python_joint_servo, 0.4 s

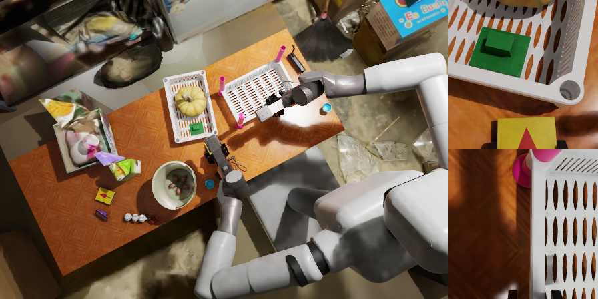R joints 83 18 -114 -81 51 37 23, 442 29 53, 14 31 -94, 99 0 15, 29. L joints -5 61 46 -112 -79 18 44, 406 295 16, 64 1 -77, 1 -100 0, 52. Camera 280 312 1258, 8 -4 -100, -46 -89 0
right.servo_j([1.450, 0.312, -1.998, -1.415, 0.889, 0.643, 0.400])
right.gripper.move(0.029)
left.servo_j([-0.095, 1.066, 0.807, -1.958, -1.384, 0.316, 0.763])
left.gripper.move(0.052)

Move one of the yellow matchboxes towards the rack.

right.servo_j([1.494, 0.349, -1.986, -1.479, 0.903, 0.675, 0.410])
right.gripper.move(0.030)
left.servo_j([-0.094, 1.165, 0.778, -2.071, -1.433, 0.355, 0.753])
left.gripper.move(0.011)
